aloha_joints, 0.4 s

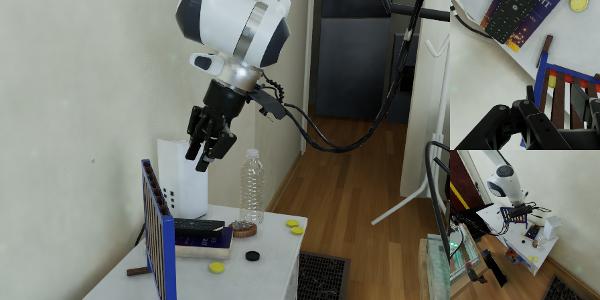R joints -28 14 3 -135 54 160 -127, 510 -230 238, 39 13 -91, -74 63 -22, 45. Camera 164 537 524, 33 -89 -30, -94 -35 0
[-0.495, 0.241, 0.053, -2.362, 0.940, 2.789, -2.222, 0.51]

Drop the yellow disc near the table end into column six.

[-0.480, 0.306, -0.001, -2.424, 0.799, 2.992, -2.298, 0.50]
